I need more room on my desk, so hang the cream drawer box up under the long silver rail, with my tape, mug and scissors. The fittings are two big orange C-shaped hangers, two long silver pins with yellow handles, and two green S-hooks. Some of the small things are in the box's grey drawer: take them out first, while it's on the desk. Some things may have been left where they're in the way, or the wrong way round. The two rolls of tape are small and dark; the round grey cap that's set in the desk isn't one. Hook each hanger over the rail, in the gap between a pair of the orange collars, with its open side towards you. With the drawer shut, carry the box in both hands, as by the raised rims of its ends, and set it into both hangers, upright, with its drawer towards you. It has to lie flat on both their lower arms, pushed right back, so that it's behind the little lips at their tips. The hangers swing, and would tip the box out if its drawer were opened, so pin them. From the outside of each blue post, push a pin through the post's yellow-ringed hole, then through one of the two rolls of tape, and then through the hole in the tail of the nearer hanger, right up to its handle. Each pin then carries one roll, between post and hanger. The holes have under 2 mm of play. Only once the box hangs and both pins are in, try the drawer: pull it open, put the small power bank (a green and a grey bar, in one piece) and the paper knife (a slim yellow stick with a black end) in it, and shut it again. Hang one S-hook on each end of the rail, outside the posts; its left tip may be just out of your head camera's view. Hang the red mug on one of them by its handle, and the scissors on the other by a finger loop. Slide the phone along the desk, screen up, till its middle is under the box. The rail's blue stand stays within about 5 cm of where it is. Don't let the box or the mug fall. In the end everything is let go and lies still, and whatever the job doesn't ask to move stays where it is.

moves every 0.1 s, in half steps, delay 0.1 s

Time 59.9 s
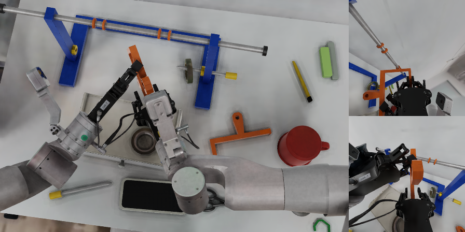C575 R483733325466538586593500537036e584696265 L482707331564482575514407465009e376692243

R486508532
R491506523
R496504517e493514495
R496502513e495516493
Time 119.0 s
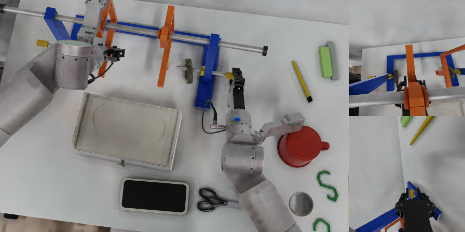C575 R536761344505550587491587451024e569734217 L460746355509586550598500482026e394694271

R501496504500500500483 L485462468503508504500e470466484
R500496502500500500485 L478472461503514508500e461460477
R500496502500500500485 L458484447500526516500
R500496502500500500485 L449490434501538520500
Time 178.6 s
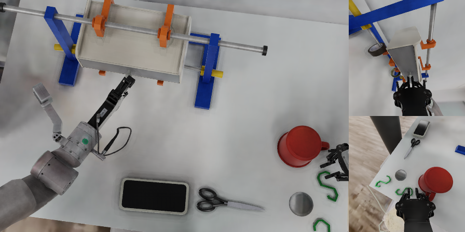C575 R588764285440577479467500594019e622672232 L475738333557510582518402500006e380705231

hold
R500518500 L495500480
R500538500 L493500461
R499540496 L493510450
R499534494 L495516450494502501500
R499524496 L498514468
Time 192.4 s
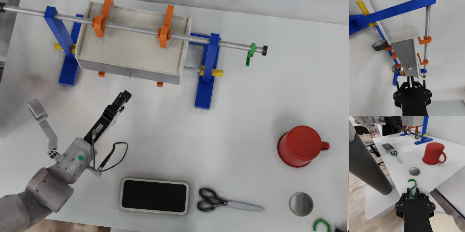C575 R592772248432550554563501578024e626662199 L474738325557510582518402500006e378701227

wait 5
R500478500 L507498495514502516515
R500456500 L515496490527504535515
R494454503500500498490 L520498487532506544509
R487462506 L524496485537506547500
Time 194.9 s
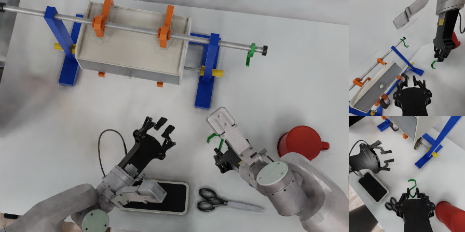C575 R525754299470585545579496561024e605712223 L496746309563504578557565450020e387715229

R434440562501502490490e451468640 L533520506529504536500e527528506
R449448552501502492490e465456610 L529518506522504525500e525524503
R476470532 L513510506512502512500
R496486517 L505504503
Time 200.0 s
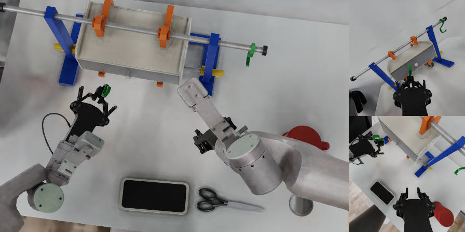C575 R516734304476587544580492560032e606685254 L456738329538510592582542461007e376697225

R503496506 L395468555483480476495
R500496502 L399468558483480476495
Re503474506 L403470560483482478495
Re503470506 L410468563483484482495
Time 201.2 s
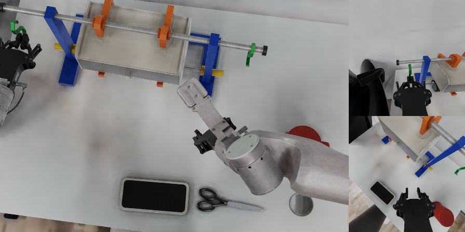C575 R516734304477587544580491560032e608674256 L416727355517526595598501483007e370673232

hold
L502496512
L503494520504500499495
L502494518
L506506513
L502506514
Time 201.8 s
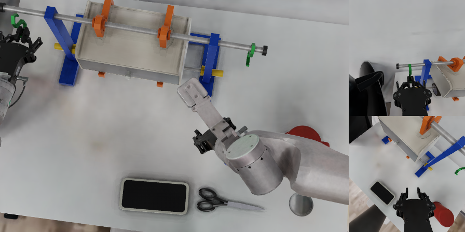C575 R516734304477587544580491560032e608674256 L417726358517524596599500483007e372664241

L504502516
L502502512
L502502512
L502502512
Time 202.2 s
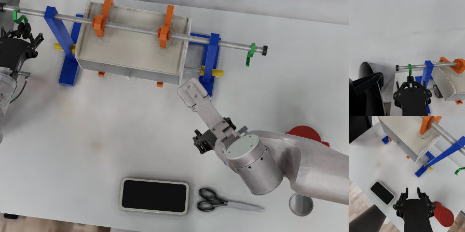C575 R516734304477587544580491560032e608674256 L417726361516524596599501483007e374660247

L504502512
L504502512
L503500510
L503502508
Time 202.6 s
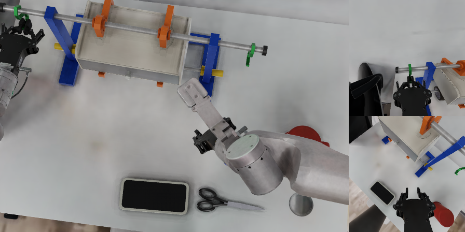C575 R516734304477587544580491560032e608674256 L417726364516524596599501483007e375658250

L503504508
L503504508
L503504506e501508504
L501504506e500510502
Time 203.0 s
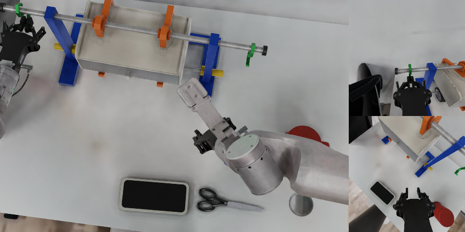C575 R516734304477587544580491560032e608674256 L418727365517524596598501483007e376658252

L499504504
L500506502
L502508500
L500510500
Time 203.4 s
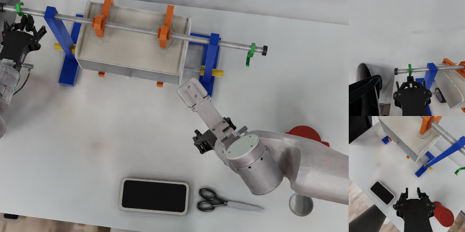C575 R516734304477587544580491560032e608674256 L418728366517524596598501483007e376659253

L500510500
L500506500e497512496
L500504498e495514493
L495504497
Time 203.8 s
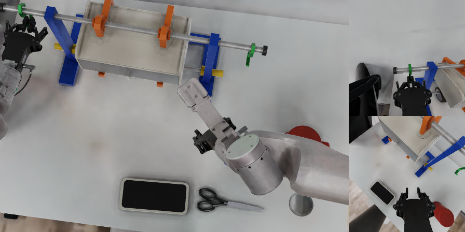C575 R516734304477587544580491560032e608674256 L418729366517524596598501482007e377659253

L498504498
hold
hold
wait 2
R502512486498492498538 L500500500500498500514
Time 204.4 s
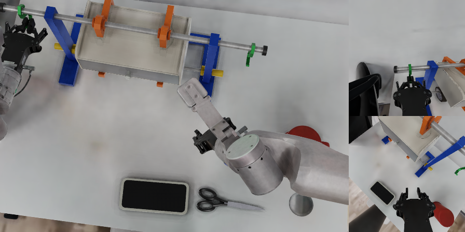C575 R516734304477587544580491560032e608674256 L418730365517524596598501483007e376660253

R502524471493482495538 L500500500500500500514
R507544449488470489526 L501498490500500500511
R507554436488464486508 L497496480
R511566420484458484500 L497496478
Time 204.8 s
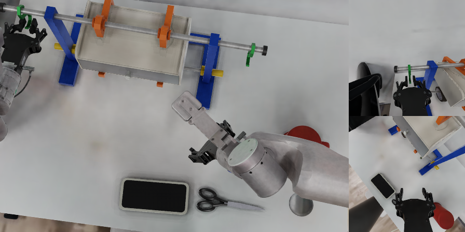C575 R516740297475590536568490572069e609675255 L418729364516524596599501483020e376661251

R510572412482450484500e502498498 L495494478
R512572414479454483500e495492507 L494492473
R514564423483456482500 L493492467
R506554439488462488500 L494490469
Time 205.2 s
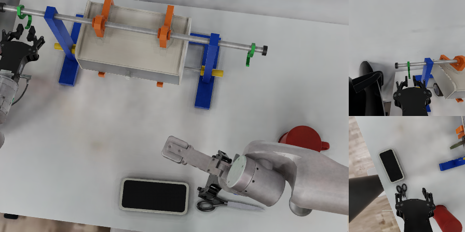C575 R518754280477596516538494592070e609675255 L417728359516525596598502483020e372664243

R506548443488470488500e478476529 L494490473
R506536457491476491500e476464534 L498492484
R505522479495480493500 L499494496
R505510493499492494500 L502496500
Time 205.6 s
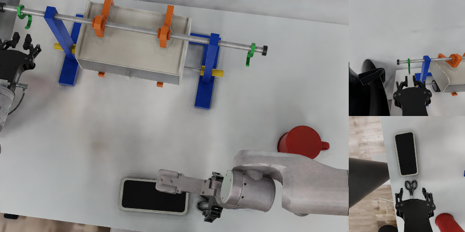C575 R519763269482598503518500598070e605673259 L416727355515524596599501484020e370671233

hold
Re499490504
Re499490504
hold
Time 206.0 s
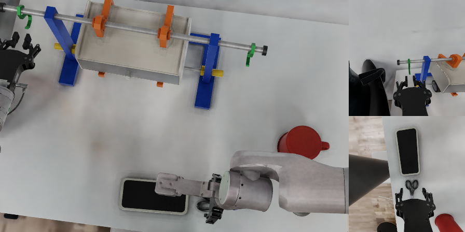C575 R520764269483599503516500599070e604671261 L416727355515524596599501484020e370672233

hold
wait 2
R496514501498498502500
R492528501
R494536503
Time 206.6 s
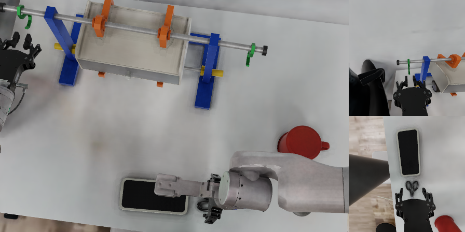C575 R519765269482598503515500599070e603671261 L416727355516524596599501484020e370672232

R494536499e475492522
R496528499e475480524
R501518508
R501512508
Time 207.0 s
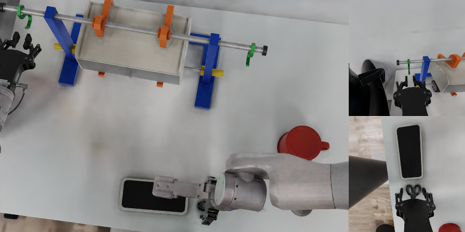C575 R517771268482598502515501599070e599670265 L416727355516524596599501484020e370672232

R501512504
R500508500500502500460e489490510
R500504500500500500460e491488509
R503500506502498498460
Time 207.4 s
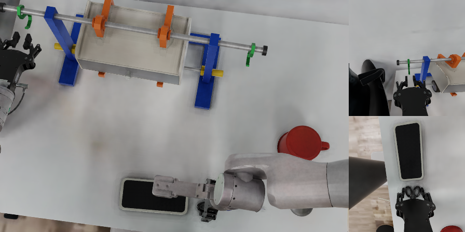C575 R517773268482598502515501599057e598670266 L416727355516524596599501484020e370672232

R501500504500500500460
R501500504500502500460
R501500504502502500460
hold
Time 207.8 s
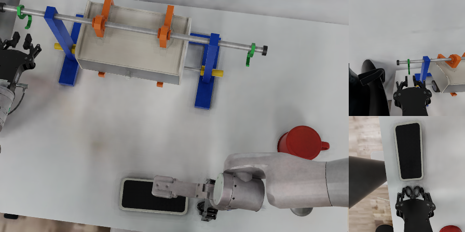C575 R517773269482598502515500599056e597669266 L416727355516524596599501484020e370672232

hold
hold
hold
R502480500 L516498488502510498519
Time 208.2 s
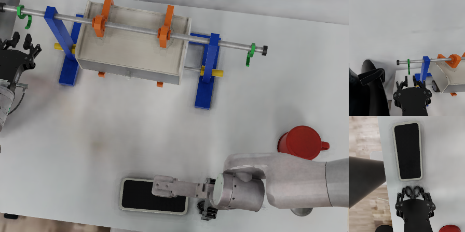C575 R517773269482598503515500599056e598669266 L416727355516524596599501484020e370672232

R502458500 L533496475503520495519
R495448509501498504490 L548498455505528493512
R492448513501498506490e506450497 L564502441507538491500
R481456525504498516490e511454490 L575514429509546489500
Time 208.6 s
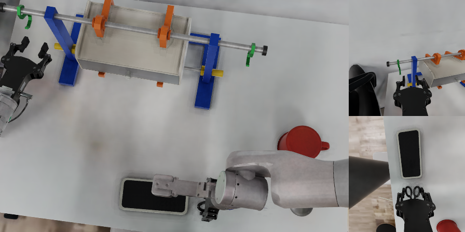C575 R517766268481598501515502599056e599665265 L426726348535520592594499465038e370677226

R470464534507496523490 L580518424509550491500
R458460546507494535490 L584530422507550491500
R443452556507492548490 L581528430507548491500
R474472544504498528490 L548524455504530497500
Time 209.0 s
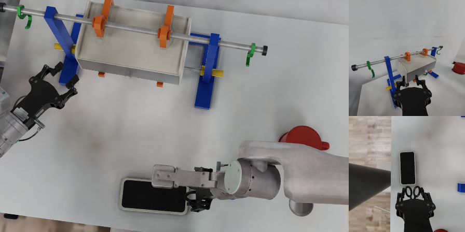C575 R507757275458591503509501600056e603659262 L444728332567508574574495433038e370678225

R472472544504498530490 L552528450506536501500e508578469
R439452557505492550490 L578532433509548491500e518654427
R439448569505494554490e514546486 L598528432512552482500e538668456
R441452567505494552490e505556495 L595520442514548484500
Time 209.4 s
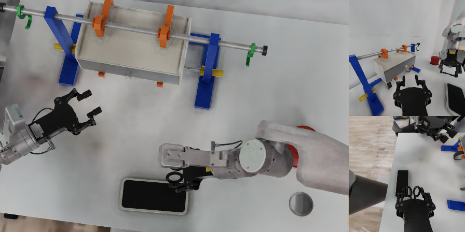C575 R496747285432574503503499600056e606662258 L458735317587505548548497413039e373687227

R449462554504494546490 L581528446510544486500
R456470544503494538490 L577536443509544489500
R466478531502496528490 L564534455507536491500
R473484526501498520490 L554530464507528493500
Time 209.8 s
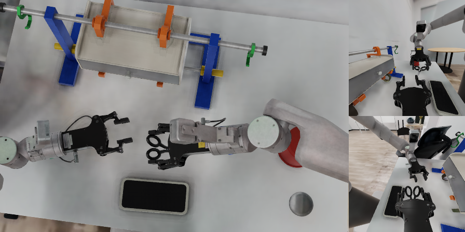C575 R486738295413548501499496600056e606670259 L476742303599494515516501401039e382708229

R486494512499498510490 L541526472505522495500
R495500505 L530520482503516495500
L513510494502506498500
L504504499
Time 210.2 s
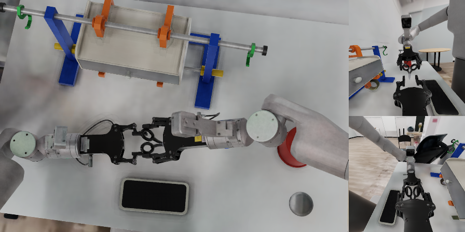C575 R483737297410543500499496600056e604673260 L483747298600491500501504400039e389716233

hold
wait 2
L514500498502502500500
L530498496504502501500
L538492499
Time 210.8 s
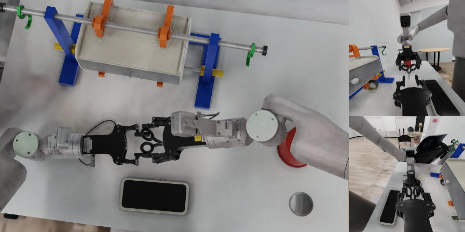C575 R483736297410543500498496600056e604673260 L485747297600491500500505400039e390717234

L536492499
L526494500e502498514
L518496500e498496514
L512498500
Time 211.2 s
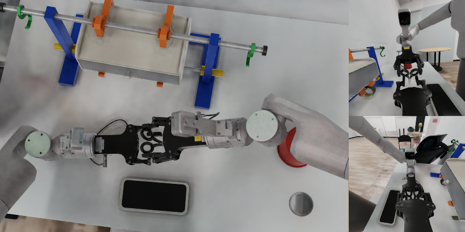C575 R483736297410543500498496600056e604673260 L491746297600491500500506400039e391718235

L512498500
L508498501502500500462
L504498499500502500462
L500498500500500500476
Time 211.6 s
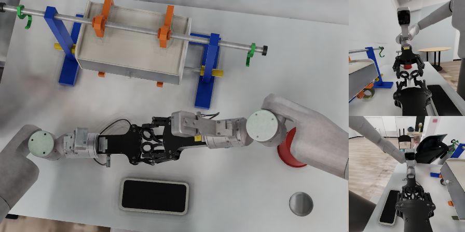C575 R483736297409542500498496600056e604673260 L493746297600491499500506400022e391718236

L500498500500500500482
L502498500500500500483
L502498498500500500483
L502500498
L502498498
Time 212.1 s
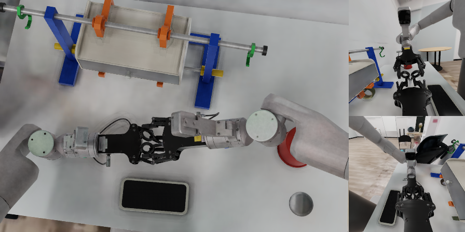C575 R483736297409542500498496600056e604673260 L493746297600492500500506400019e391718236

hold
hold
R502502502502500500514
R502502502502500500509
R500500500500500500507
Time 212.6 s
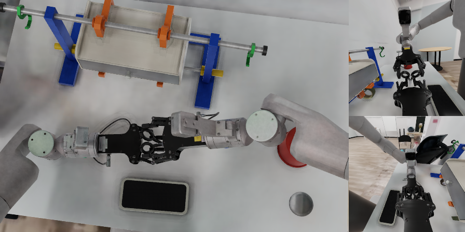C575 R483736298409542500498496600061e604673260 L493746297600492500500506400019e391718236

hold
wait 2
R510496497
R520492497
R522490499
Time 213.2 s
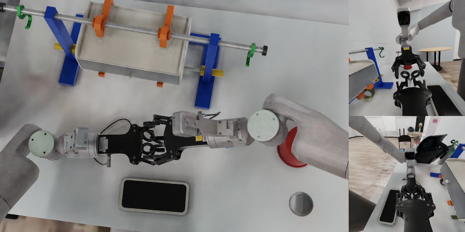C575 R484736298410543500498496600065e605673260 L493746297600492499500506400019e391718236

R520488497
R528484496 L482500515499492506490
R536482497 L463498527495482511490
R533488493500502498460 L436494547495468519490
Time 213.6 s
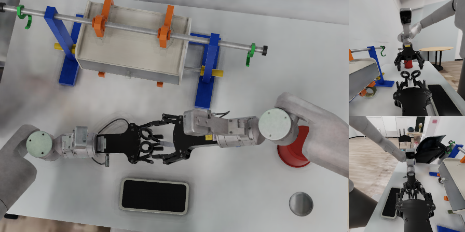C575 R490734297410543500498496600065e608671257 L491746299600494504504505400019e389715235

R527496488499502496460 L419492558491458525490
R514512472499500494468 L404490564490454532490
R504526459499500492487e514512482 L400490564491452534490
R497544434496502488500e513520480 L398490565491450534490
